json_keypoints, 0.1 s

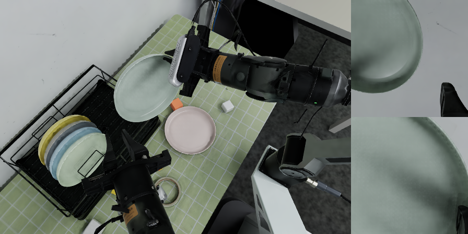R 364 -284 370, 89 -5 -45, 23 -82 53, 4. L 333 -69 380, 83 -48 -26, 54 81 21, 22. Camera 179 -13 773, 21 -35 -91, -84 -55 2
{"right": {"points": [256.7, -278.5, 424.3, 361.0, -274.2, 363.8, 366.5, -293.9, 376.6]}, "left": {"points": [232.9, -10.4, 411.5, 344.4, -51.4, 384.4, 321.7, -85.7, 375.4]}}

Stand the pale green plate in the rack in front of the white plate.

{"right": {"points": [253.0, -273.4, 435.8, 361.1, -266.6, 383.1, 365.6, -282.8, 393.9]}, "left": {"points": [229.3, -10.8, 409.3, 340.2, -53.1, 381.7, 316.5, -87.7, 372.6]}}
